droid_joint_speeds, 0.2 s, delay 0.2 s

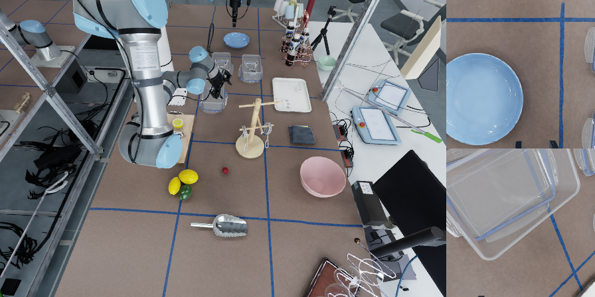R joints 20 -77 120 -68 82 -68, 371 -160 153, 41 26 -87, 49 74 45, 87. L joints -54 -88 -123 -91 -125 -47, 400 472 203, 0 0 -100, -1 -100 0, 31. Camera 396 -1134 1002, -2 57 -82, 100 5 1

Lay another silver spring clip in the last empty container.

[0.01, -0.64, 0.02, 0.64, -0.37, -0.88, 0.00, 0.00, 0.00, 0.00, 0.00, 0.00, 0.00, 0.64]
